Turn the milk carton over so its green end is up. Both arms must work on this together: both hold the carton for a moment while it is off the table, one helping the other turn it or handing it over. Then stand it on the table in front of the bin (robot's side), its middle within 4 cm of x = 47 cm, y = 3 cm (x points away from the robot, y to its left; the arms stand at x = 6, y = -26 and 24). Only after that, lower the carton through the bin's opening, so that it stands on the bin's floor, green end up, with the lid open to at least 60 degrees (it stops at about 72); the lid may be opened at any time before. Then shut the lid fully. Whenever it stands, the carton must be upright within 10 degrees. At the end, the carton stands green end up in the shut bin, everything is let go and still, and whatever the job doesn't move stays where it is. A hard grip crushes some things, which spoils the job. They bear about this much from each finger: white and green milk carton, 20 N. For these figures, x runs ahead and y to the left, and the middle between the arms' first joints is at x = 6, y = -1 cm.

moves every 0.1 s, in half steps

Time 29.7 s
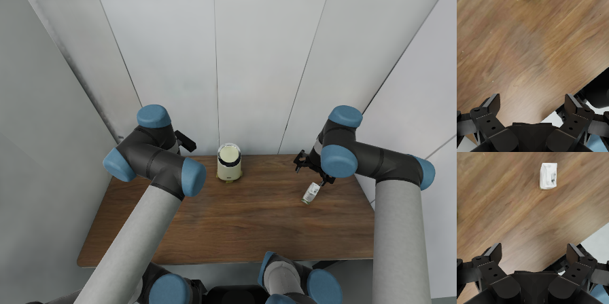C549 R579656355498600499577501436085 L457652351502600502575500433085

R503512512501512490500 L511506513502514504500
R506524521502524480500 L521512524503530508500
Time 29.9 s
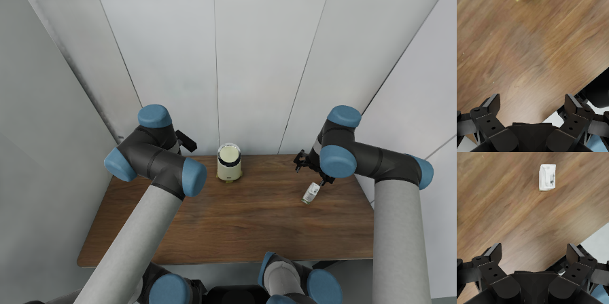C549 R579656356502600500574498433085 L458652352501600503571501430085

R510542539504544463500 L539524542506554515500
R513552547505554455500 L548532551506566519500
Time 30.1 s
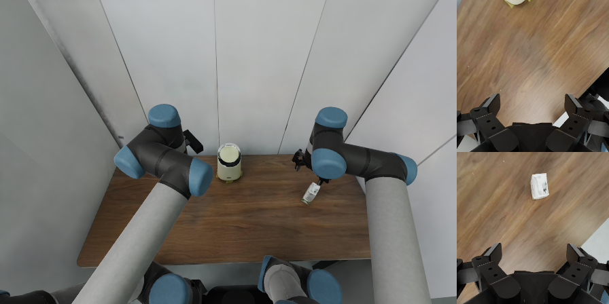C549 R580660360514599500564491423085 L461654356497600505558506419085

R514562555504564447500 L557536560507578523500
R516564555504564445500 L557538562507580523500
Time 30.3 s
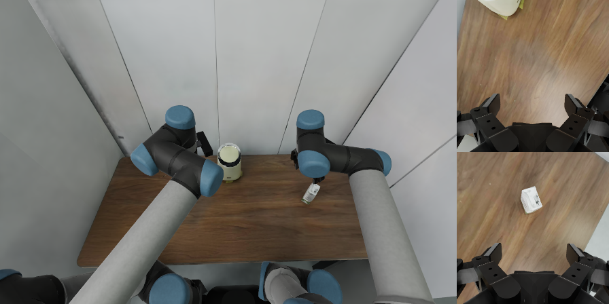C549 R582665365530595497544484412085 L467657362492599509536511407085

R514566555504566445500 L559540564507582525500
R514564555506566445500 L559542564509580525500
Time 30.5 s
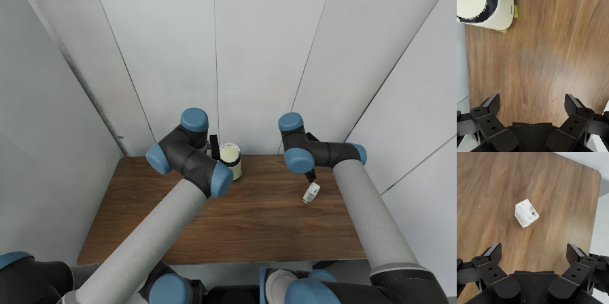C549 R583671370545589491522479405085 L472660368487598514510516402085

R514564555506566445500 L559540562509580525500
R514562555506566443500 L559540562507582525500
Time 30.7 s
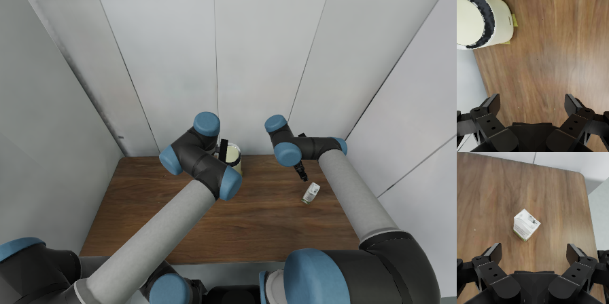C549 R585677376557580482497480402085 L478663374484596521484519403085

R514562555504566443500 L559540562507582525500
R512562555504566443500 L559542564507582525500
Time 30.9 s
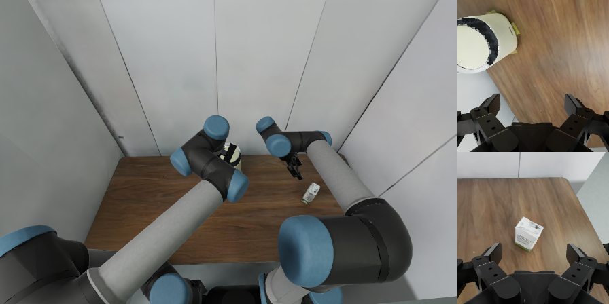C549 R586682381566569470473484405085 L483666380483594528458519411085

R511560551505560449500 L559542564507582523500
R511558545505554453500 L559542564507582525500
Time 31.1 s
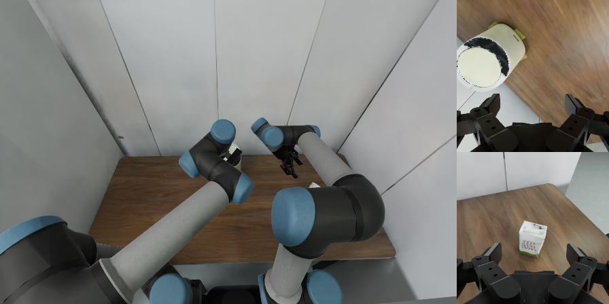C549 R587687385569559458453492412085 L489670387485593535435517426085

R517568524503538468500 L559542562507582525500
R521580508501526476500 L559542562509580525500
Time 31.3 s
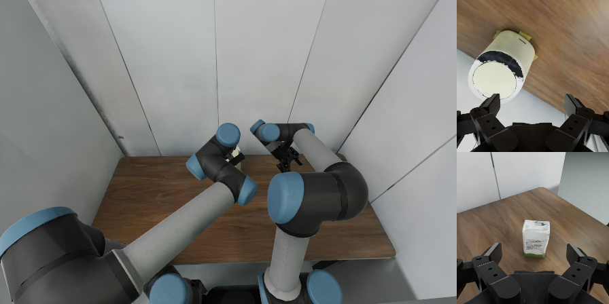C549 R589693388569552450443498418085 L494673393487590541417513446085

R525586489501512490500 L559540560507578523500
R525584485500506496500 L557540558507576523500
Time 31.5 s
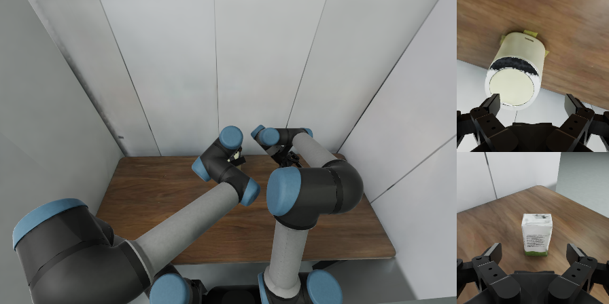C549 R591701387569550448440501420085 L500676398492588546406508468085

R517552486 L545534545506562519500
R509524493 L536530536504550516500
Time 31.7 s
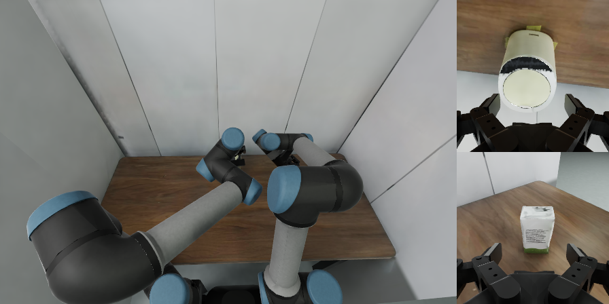C549 R592705386569551448439500420085 L504678403496587549401503488085

R502504496 L516520516501526510500
R502504496 L505514506499512506500
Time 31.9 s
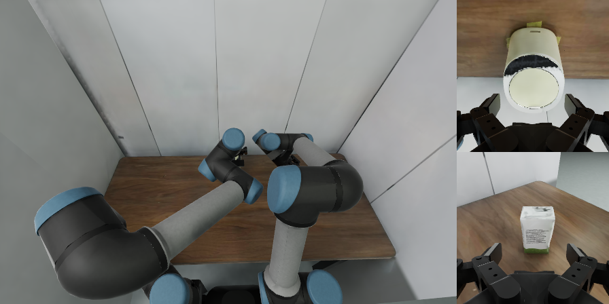C549 R592705386569550448439500420085 L506679405498587550400500496085

R502504496 L498506496
R502502498 L498504498
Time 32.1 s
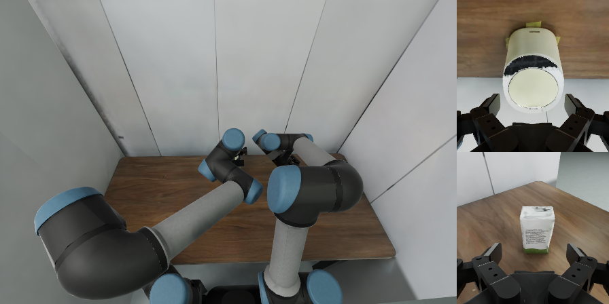C549 R592706386569550448439500420085 L506680404498587550400500496085

L498504498
L498504498
L500504498
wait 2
R514512484500500500491 L508502499499506488485
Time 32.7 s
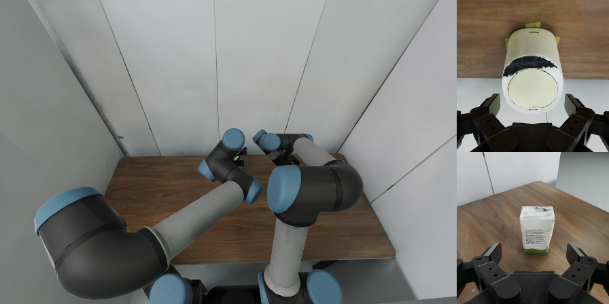C549 R593706386569550448439500420085 L506680404498587550400500496084

R531522469500502500491 L516502502497512474485
R547532455500504500492 L527502505493522456487
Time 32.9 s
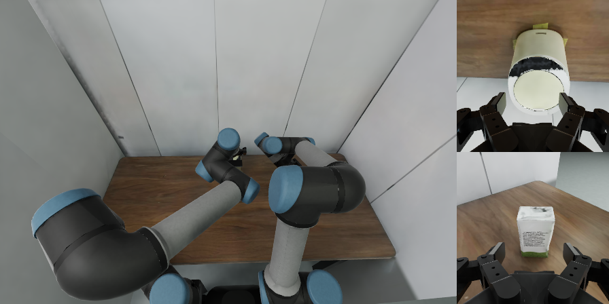C549 R596709382568550447439499421076 L508680405509587548400510501070

R553534454 L533502507492526449500
R552534456 L533502505492526449500
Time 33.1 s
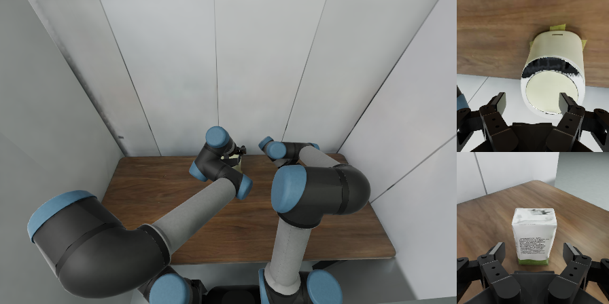C549 R601712378568550446438499422076 L511680405528585545404527509070

R546530463 L529502505495522454500
R537524470 L519516508497516468500
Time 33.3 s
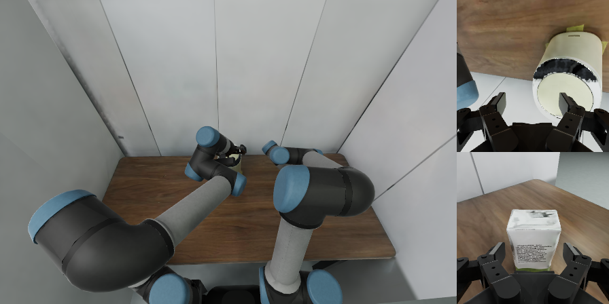C549 R605715375568550446438499422076 L514680405542581541409540514070

R532520476 L511532511498510480500
R519508486502500500479 L503544512499504492500
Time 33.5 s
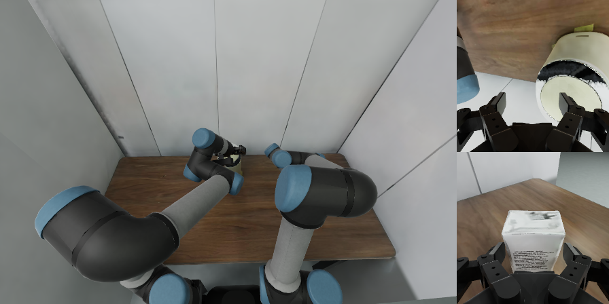C549 R607717372568550446438499422076 L515684406547579539412545517070

R508500495502500500479 L499542512
R500496500502500500479 L497534508
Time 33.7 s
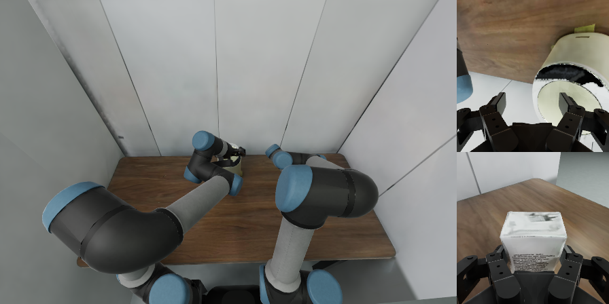C549 R608718372568550446438499422059 L515687407548578539413545517070

R500496502502500500493 L497524506
R500496502 L498518504
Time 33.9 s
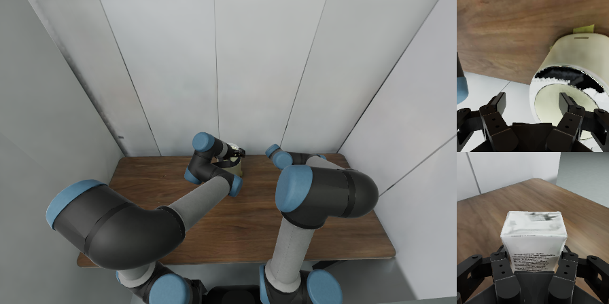C549 R608717372568550446438500422055 L515689408548578539412545517070

L499518506
L498512504
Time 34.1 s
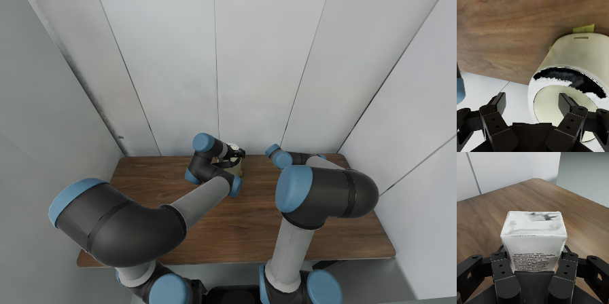C549 R608717372568550446438500422055 L515690408548578539413545517070

L498508502
hold
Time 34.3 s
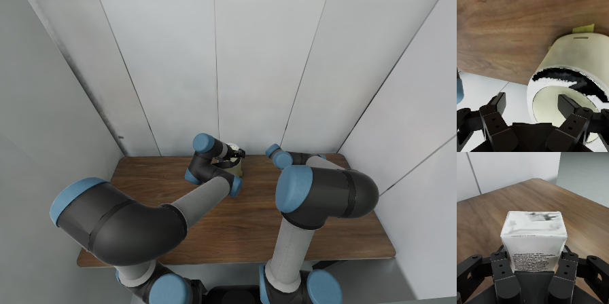C549 R608717372568550446438500422055 L515691408548578539413545517070

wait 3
R498472502 L499478490
R494444505 L500454482
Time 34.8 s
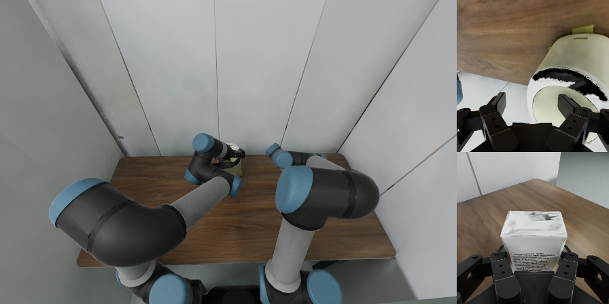C549 R608715372568550446438500422055 L514689407548579539412545517070

R485424506500500504500 L501430456500500500494
R476424505499500510500 L502422439500500500494
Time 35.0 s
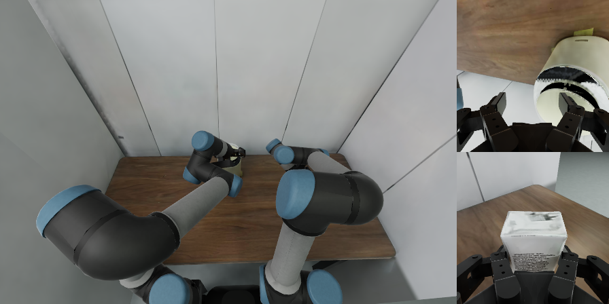C549 R607708373567551446438499422055 L514683403548579539412545517067

R456442501499496528500 L497428418497488490494
R439460498500494540500 L490442411492478483500
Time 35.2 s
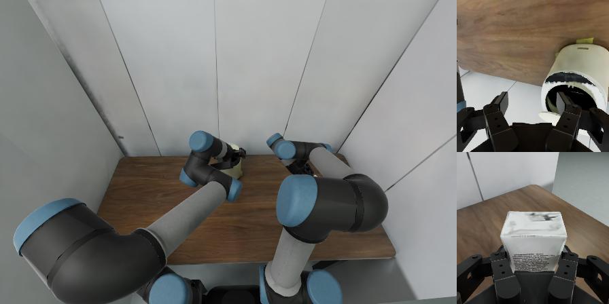C549 R603702373563557447439493421055 L514677396549578539413548513064

R413476497502490560500 L479464402487462471500
R397478497502488572500 L473476398484454465500
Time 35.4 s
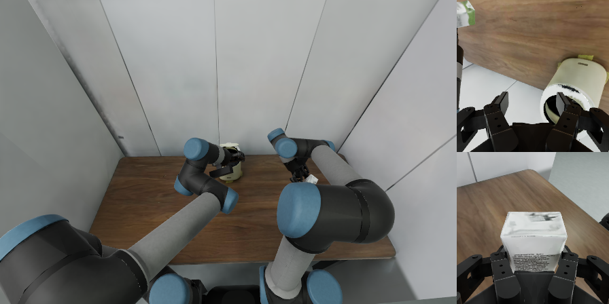C549 R595700373552569449444483419055 L512675387551575542417556500063

R383478494501484582500 L467484395482446460500
R381478495501486584500 L469484395482446460500
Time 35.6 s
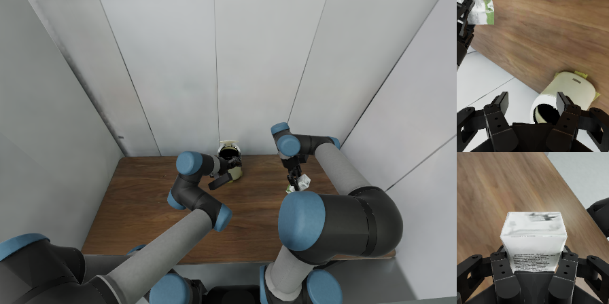C549 R584698372534580451454469417055 L509674377552572546426565483063

R379478495501486586500 L467484397482446462500
R379478495501486586500 L469486397482448462500
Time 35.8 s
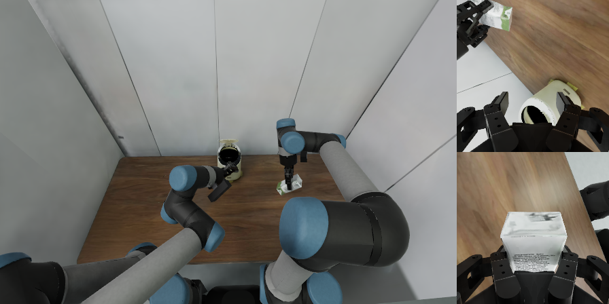C549 R573696372513587453468459415055 L506673368552568551439572467063

R377478493501486586500 L473486414484456467500
R377478493501486586500 L478490428489464471500
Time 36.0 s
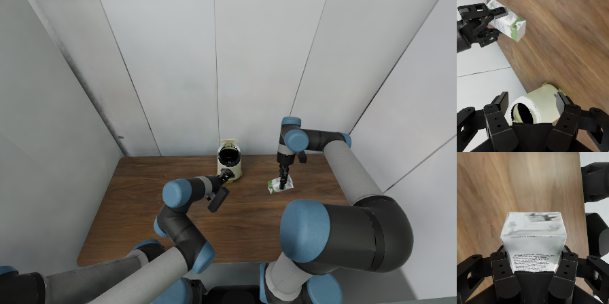C549 R561694371491588453484452414055 L503672360552566555452575455063

R377478493501488586500 L488492463494480485500
R374478491501486586500 L494496483497492492500
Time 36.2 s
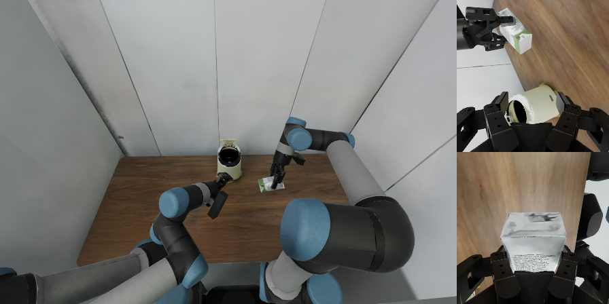C549 R550692371469583453501451413055 L502672356552564557458577451063

R374480491501486584500
R372484492501486586500
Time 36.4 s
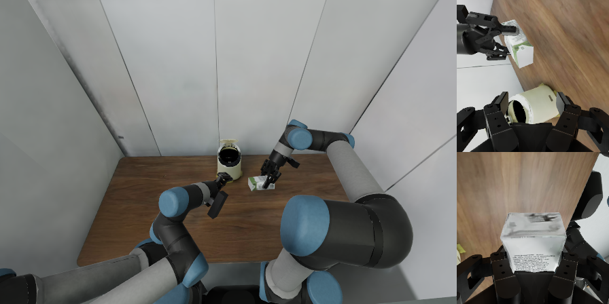C549 R538690370450572452519454413055 L502672356552564557458577451063

R381488493501488580500 L500496500
R387488492498488577500 L500496500
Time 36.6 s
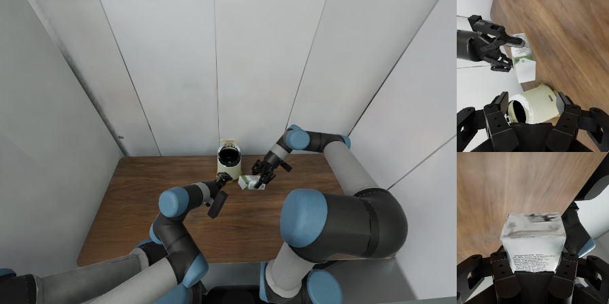C549 R528688369435557450533462414055 L502672356552564557458577451063

R409492492498490561500 L500496500
R427492494499492548500
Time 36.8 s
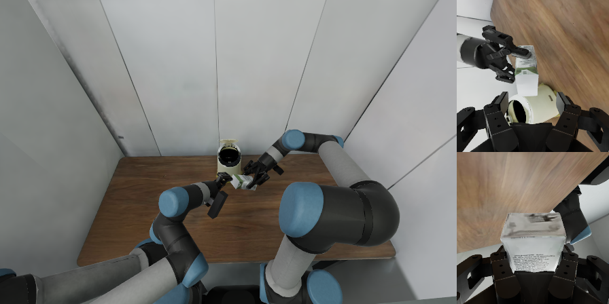C549 R520687369427544448542469415055 L502672356552564557458577451063

R461498496499496526500
R481500496497498510500
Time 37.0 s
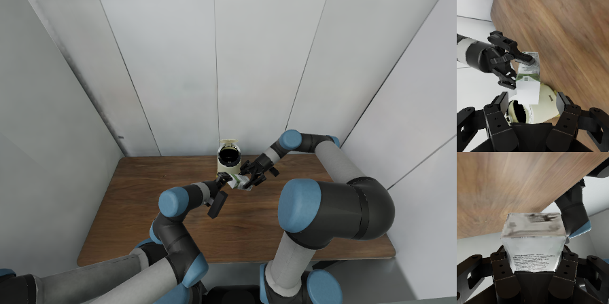C549 R516687369424538447545473415055 L502671356552564557458577451063

R498504498
R498504498
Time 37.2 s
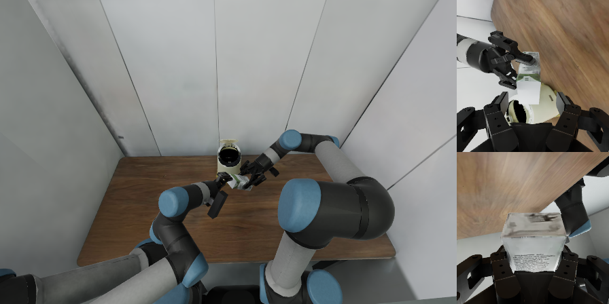C549 R516687369424538447545472415055 L502671356552564557458577451063

hold
hold
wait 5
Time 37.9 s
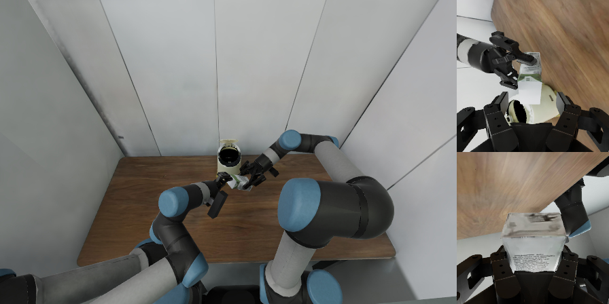C549 R516687368425538447545472416055 L502671356552564557458577451063

L520514516500500502500
L538528532500500504500
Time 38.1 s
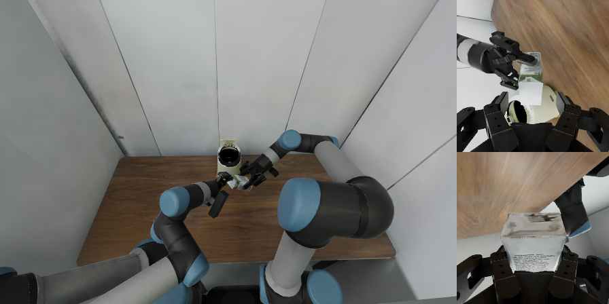C549 R516687368425538446545471416055 L504672358551564557458577451063

L549546545
L545550547
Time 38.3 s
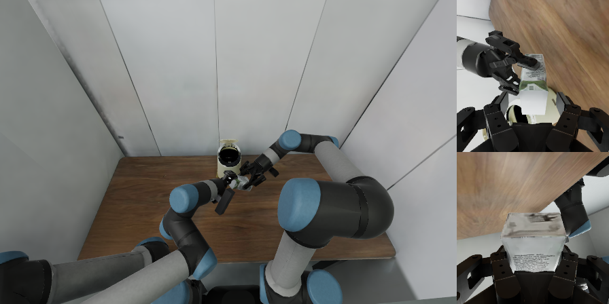C549 R516687368425538446545471416055 L509676362551565557457576451063

L536546540
L530540533
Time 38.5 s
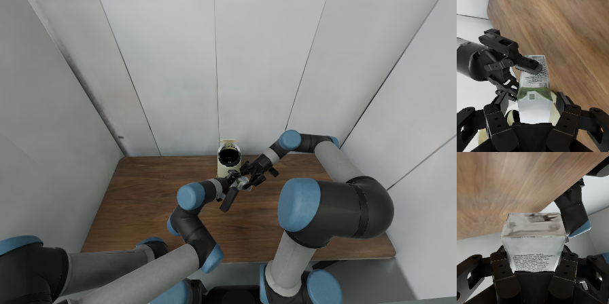C549 R516687368425538446545471416055 L512680366551565557457576451063

L516524516500502502475
L507512507500502502475
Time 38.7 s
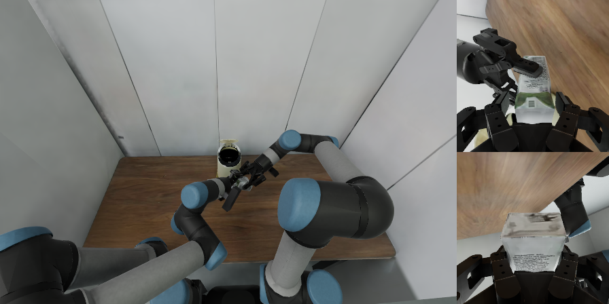C549 R516687368425538446545471416055 L513682367551565557457576452054

L498502500500500500477
L498502500498500500492
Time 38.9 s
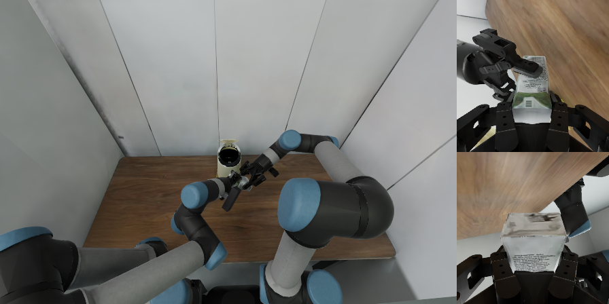C549 R516687368425538446545471416055 L513682367551565557457576452039

hold
hold
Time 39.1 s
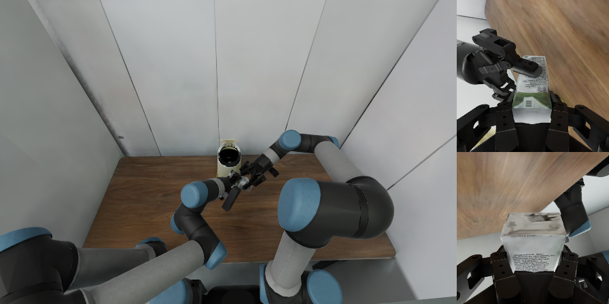C549 R516687368425538446545471416055 L513682367551565556456576451039

hold
hold
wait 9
